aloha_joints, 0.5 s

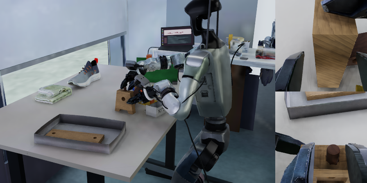R joints -72 -18 54 39 44 7 51, 323 119 112, -3 93 -36, 100 3 0, 29. L joints -13 39 -27 -42 -62 39 65, 291 123 61, 87 1 -48, 1 -100 -1, 47. Camera -339 1240 549, 45 -83 -33, -88 -47 0
[-0.232, 0.676, -0.468, -0.731, -1.090, 0.675, 1.129, 0.54, -1.263, -0.310, 0.941, 0.683, 0.762, 0.131, 0.899, 0.33]

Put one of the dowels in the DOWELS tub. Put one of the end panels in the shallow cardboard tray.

[-0.232, 0.683, -0.458, -0.729, -1.089, 0.671, 1.111, 0.00, -1.264, -0.310, 0.943, 0.689, 0.765, 0.137, 0.898, 0.00]
